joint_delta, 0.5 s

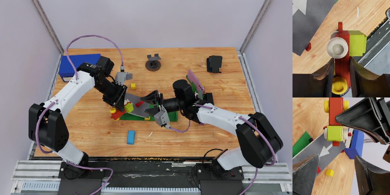R joints 37 81 42 13 -54 -86, 236 26 188, -8 96 -25, 42 27 87, 59. L joints -21 90 77 -66 29 12, 236 132 166, -2 -52 -85, -57 -69 44, 21. Camera -196 -4 958, 52 2 -85, 1 -100 -2

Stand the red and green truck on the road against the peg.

R500500500500500500501 L507529534500541507479
